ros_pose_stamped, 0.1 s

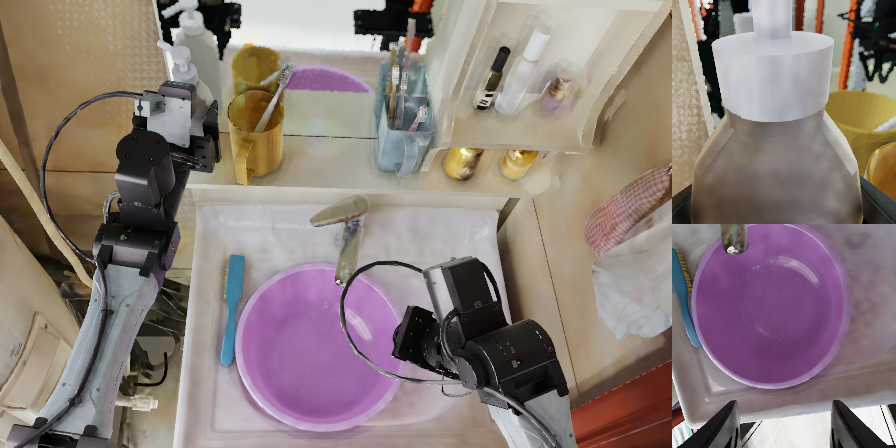R 255 -152 298, 38 17 -91, -25 -93 -28, 46. L 558 162 407, 99 -14 -7, -14 -99 0, 65. Camera -8 28 1058, 50 -9 -86, -3 -100 9
right_pose: {position: {x: 0.2547, y: -0.1518, z: 0.2977}, orientation: {x: -0.964, y: 0.154, z: -0.180, w: 0.118}}
right_gripper: {position: 0.0461}
left_pose: {position: {x: 0.5582, y: 0.1623, z: 0.4070}, orientation: {x: 0.729, y: -0.052, z: 0.680, w: 0.050}}
left_gripper: {position: 0.0649}

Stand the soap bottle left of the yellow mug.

right_pose: {position: {x: 0.2546, y: -0.1517, z: 0.2977}, orientation: {x: -0.964, y: 0.153, z: -0.180, w: 0.118}}
right_gripper: {position: 0.0464}
left_pose: {position: {x: 0.5574, y: 0.1595, z: 0.3921}, orientation: {x: 0.738, y: -0.060, z: 0.670, w: 0.054}}
left_gripper: {position: 0.0420}
